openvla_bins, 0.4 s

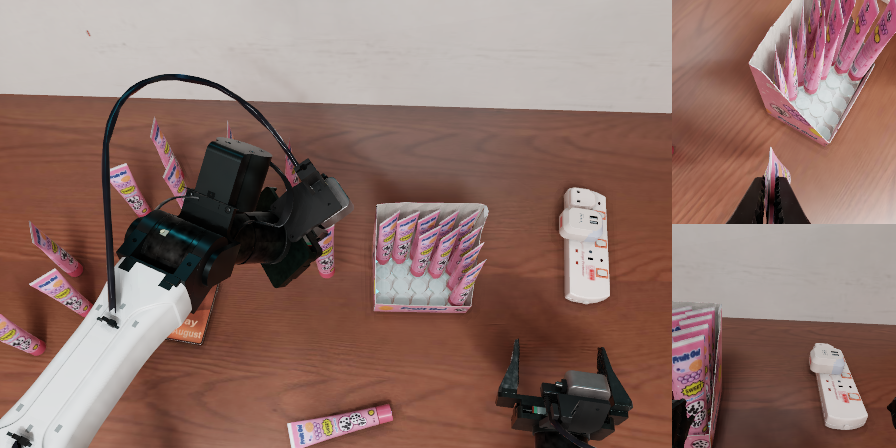R 272 161 680, 16 -86 49, 98 7 -20, 96. L -24 13 705, 58 0 82, 50 79 -36, 4. Camera 878, 0 -44 -90

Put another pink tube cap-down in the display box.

128 128 128 128 128 128 255 159 143 114 130 130 128 0
